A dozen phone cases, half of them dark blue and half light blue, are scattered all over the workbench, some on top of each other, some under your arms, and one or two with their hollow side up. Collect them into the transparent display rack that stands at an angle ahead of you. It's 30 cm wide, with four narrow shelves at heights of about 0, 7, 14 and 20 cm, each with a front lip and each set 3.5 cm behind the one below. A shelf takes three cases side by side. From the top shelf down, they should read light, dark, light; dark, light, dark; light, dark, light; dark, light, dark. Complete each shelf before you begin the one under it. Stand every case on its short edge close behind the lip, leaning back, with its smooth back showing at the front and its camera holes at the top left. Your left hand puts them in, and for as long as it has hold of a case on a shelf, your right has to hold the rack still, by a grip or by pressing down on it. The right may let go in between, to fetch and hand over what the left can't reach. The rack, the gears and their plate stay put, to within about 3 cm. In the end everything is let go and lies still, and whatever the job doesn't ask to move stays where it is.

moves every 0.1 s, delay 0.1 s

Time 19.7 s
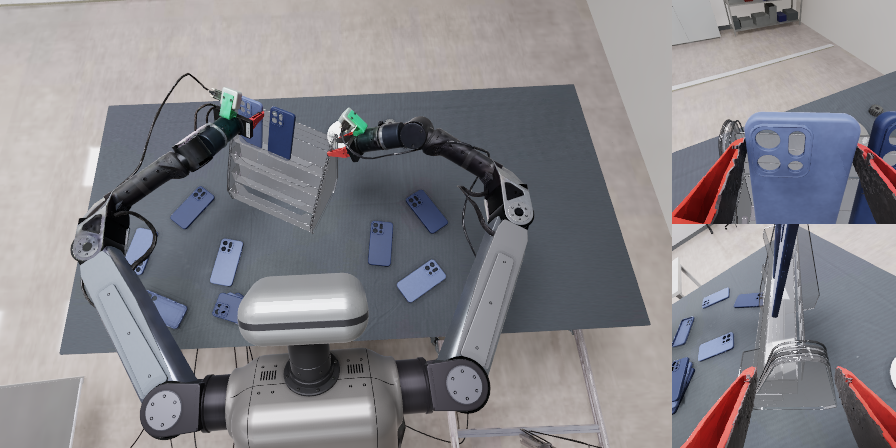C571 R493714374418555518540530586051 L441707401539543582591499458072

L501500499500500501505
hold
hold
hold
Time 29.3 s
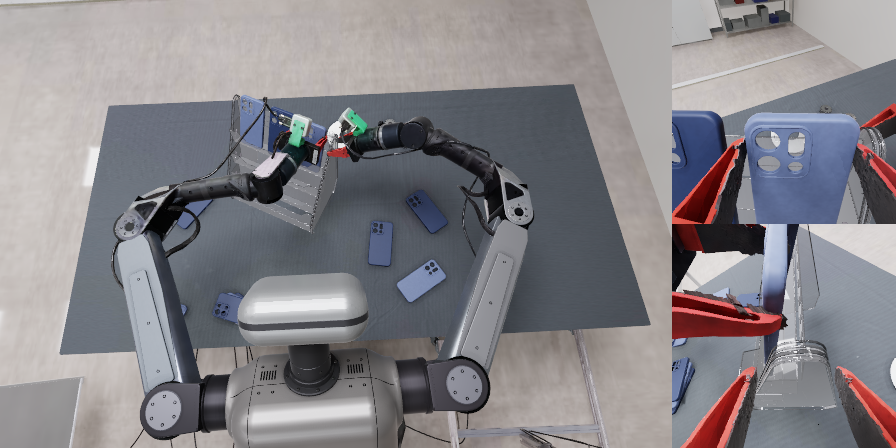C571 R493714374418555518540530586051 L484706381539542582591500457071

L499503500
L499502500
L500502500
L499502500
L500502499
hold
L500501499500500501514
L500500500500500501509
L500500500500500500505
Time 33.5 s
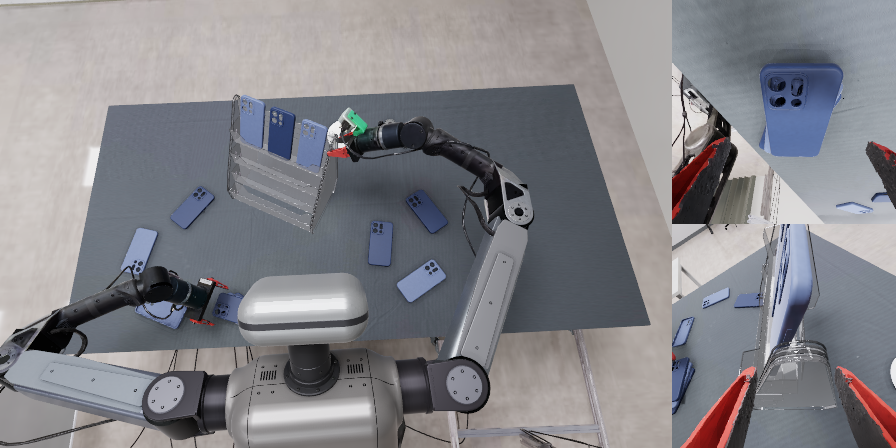C571 R493714374418555518540530586051 L414765276533594490530500596097

L500508501
L500514502
L500524501
L500530501500500501500
L500528499
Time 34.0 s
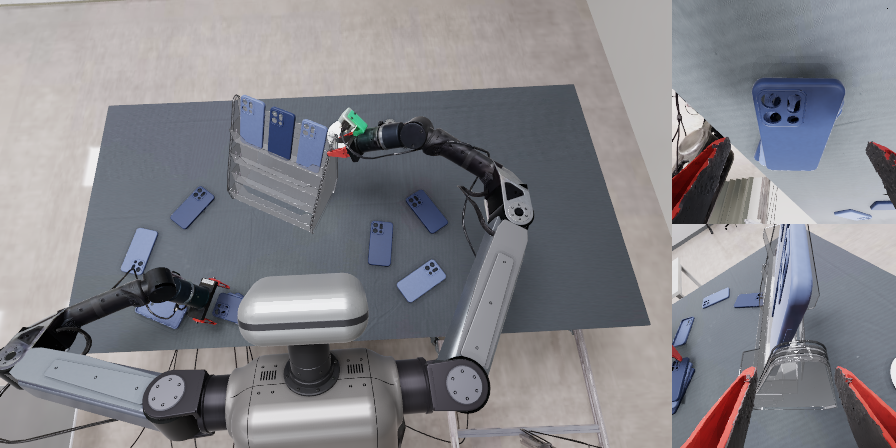C571 R493714374418555518540530586051 L413772277533594491528499596097

L502521499
L501514500
L501509500
L500504501
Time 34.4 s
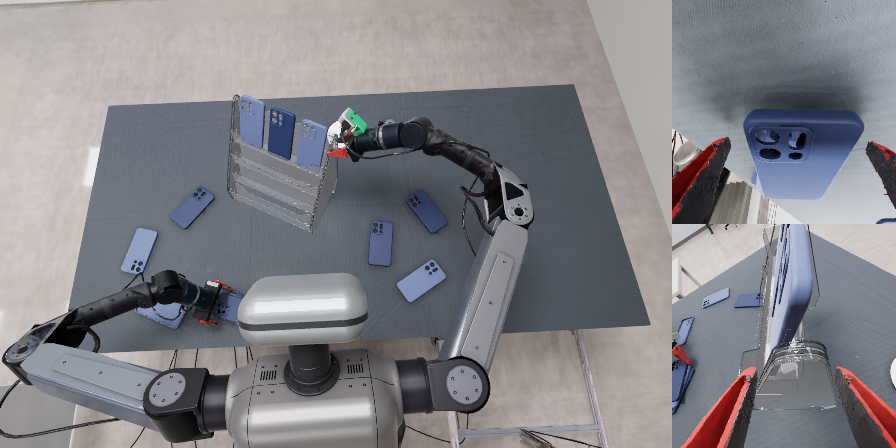C571 R493714374418555518540530586051 L414779276532594490528500596097

hold
L501500500500500500460
L501500500500500500460
L501500500500500500474
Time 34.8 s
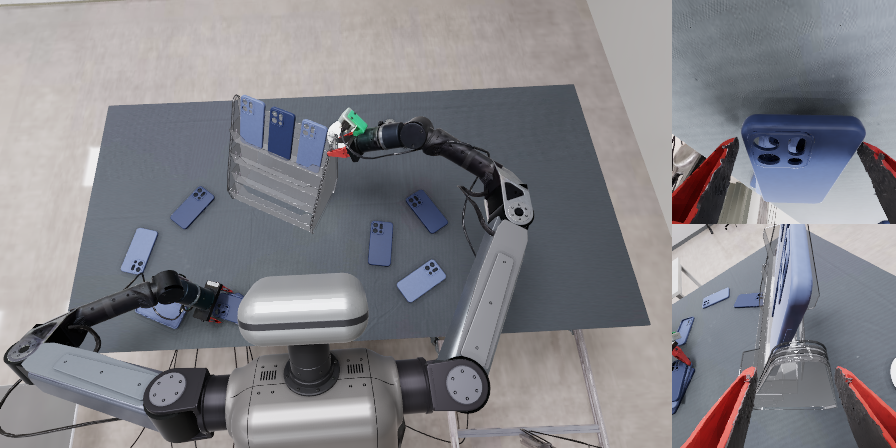C571 R493714374418555518540530586051 L413780276532594490529500596078

L500500500500500500488
L500500500500500500488
L500500500500500500488
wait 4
L500491499
L499482499499499500490
L500470506503502499490
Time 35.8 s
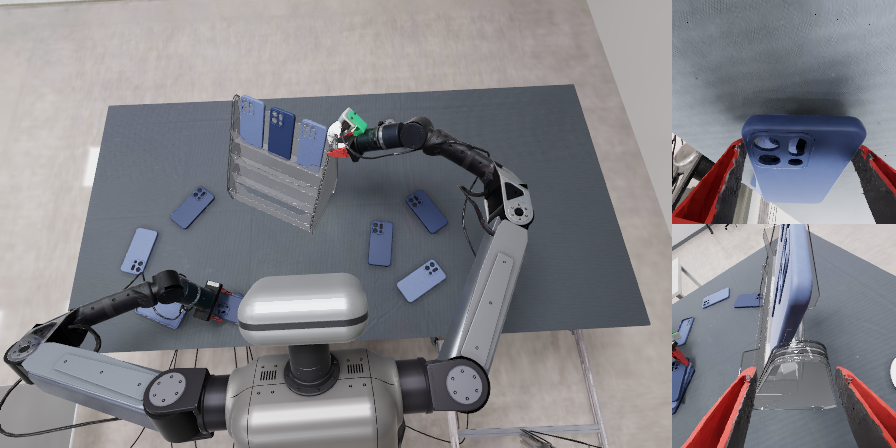C571 R493714374418555518540530586051 L414779276532594490529500596071

L500462512508505499490
L504458529519513499490
L507458544527519498490
L511457553532522499490
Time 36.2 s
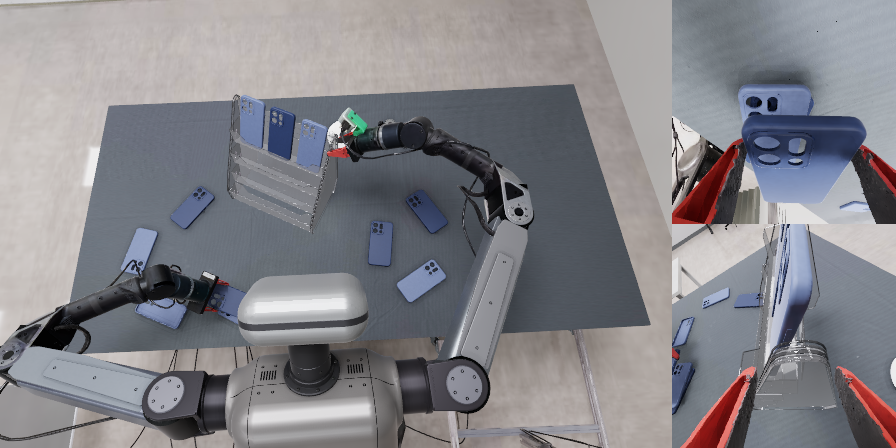C571 R493714374418555518540530586051 L415765285533594502541484590071

L513457555533522500490
L513457556532522502490
L511458557531521504490
L512458557530520505490
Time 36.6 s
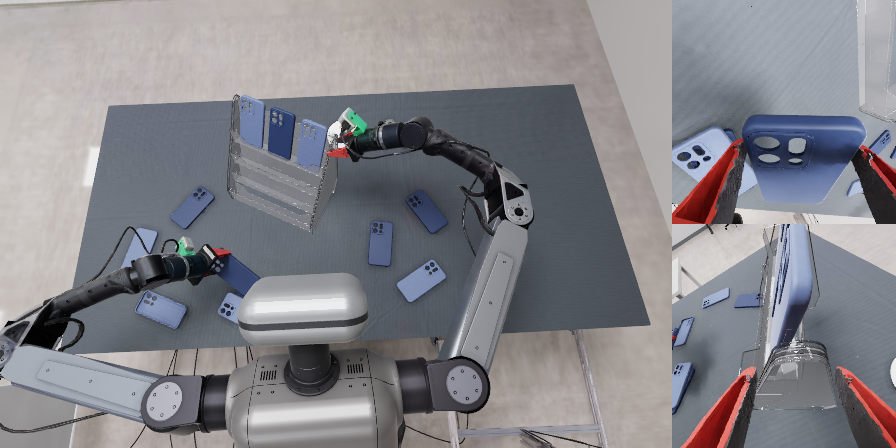C571 R493714374418555518540530586051 L418748307536587533567451556071

L512458557530519507490
L512458557529519508490
L513457556528518509490
L512457557528516511490
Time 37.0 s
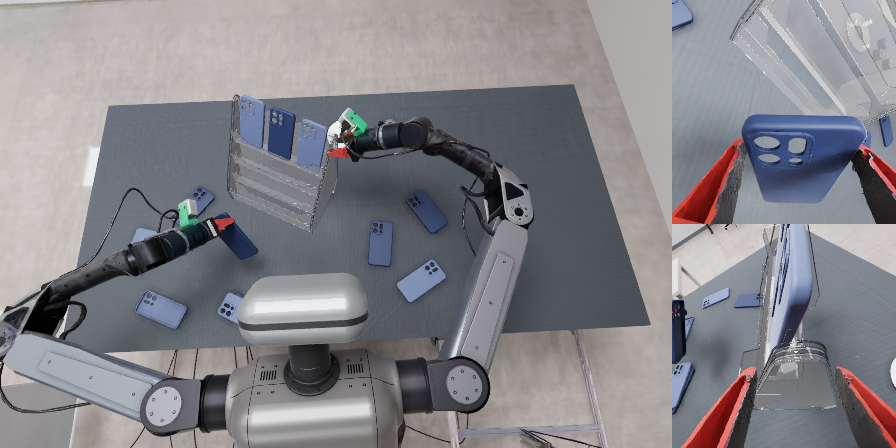C571 R493714374418555518540530586051 L421732329539573556584447512071

L513457556527515512490
L514458556526514513490
L514457556526513514490
L515458556525511515490
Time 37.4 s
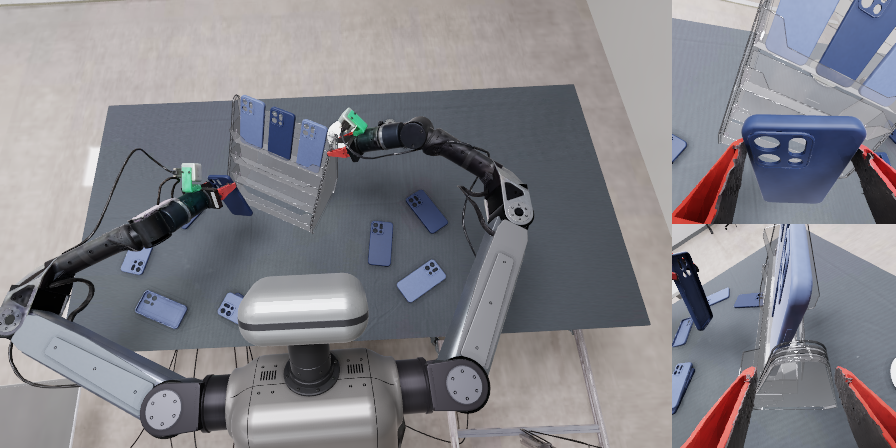C571 R493714374418555518540530586051 L425715352540556572591467475071

L515459555525510515490
L518469551518508511490
L519479548512505508490
L519493537506502504490
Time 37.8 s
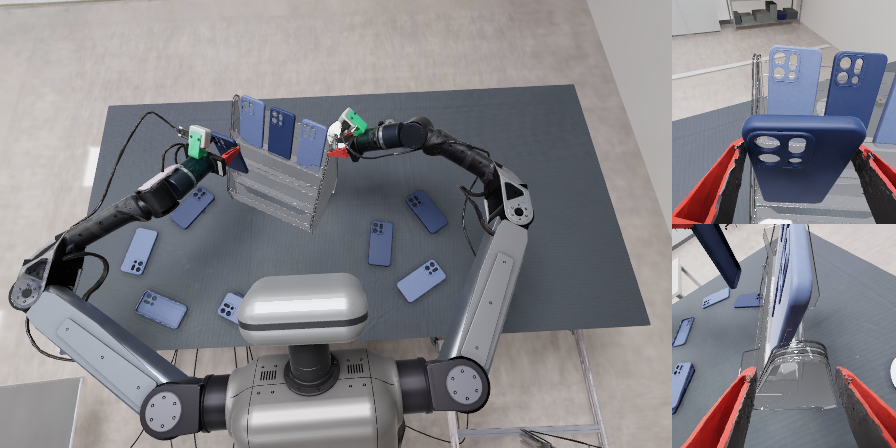C571 R493714374418555518540530586051 L429701376539541582591498458071

L518503526
L511507514
L505508506
L502504502
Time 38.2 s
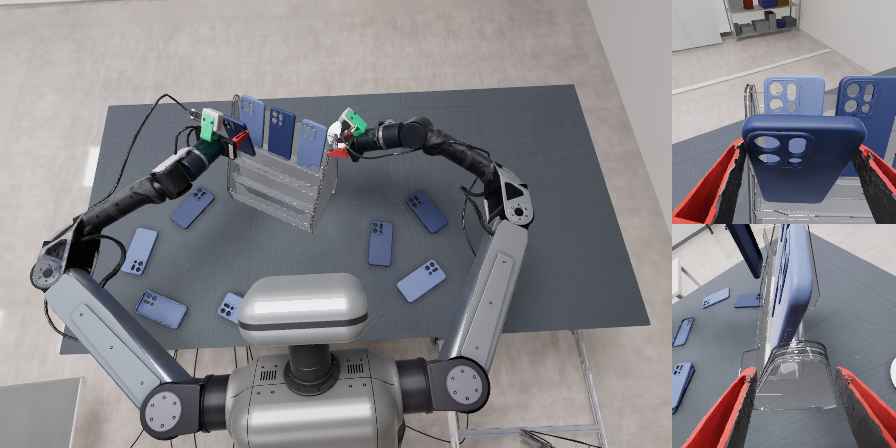C571 R493714374418555518540530586051 L434702383540540583590500457071

hold
L498499501
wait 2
L499505501
L500510502499500501490
